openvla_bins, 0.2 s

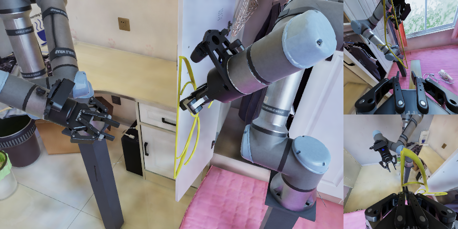R 31 -24 636, -57 29 77, 56 -55 62, 5. L -159 44 741, 90 39 21, -21 80 -57, 41. Camera 974, 0 -76 -65

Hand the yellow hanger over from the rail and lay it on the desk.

128 128 128 128 128 128 1 128 128 128 128 128 128 117
